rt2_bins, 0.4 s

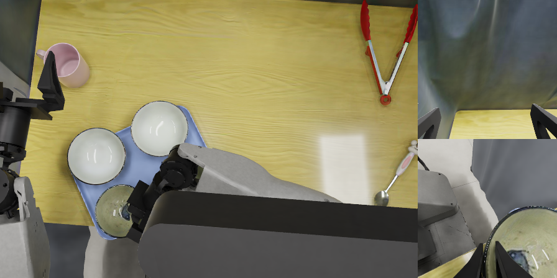R 128 204 60, -59 42 -69, 42 89 19, 12. L 383 365 365, 100 0 -7, 0 -100 0, 89. Camera 160 55 1006, 18 1 -98, 7 -100 0

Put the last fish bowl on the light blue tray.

0 128 128 128 127 127 128 185 128 128 128 128 128 128 4
